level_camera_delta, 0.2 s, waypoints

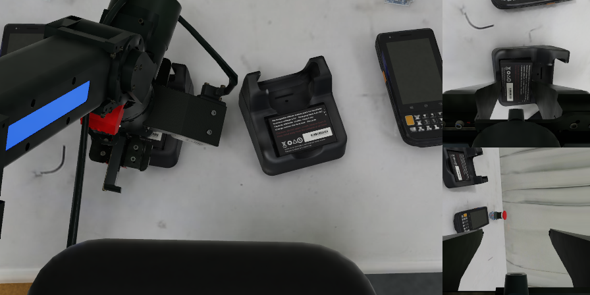R 233 630 354, -31 23 92, 5 -97 25, 83. L -98 792 493, -1 94 35, 21 -34 91, 46. Camera 849, 0 87 50, 100 0 0

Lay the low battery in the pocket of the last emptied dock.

R500500500500500500501 L499506499492501498454
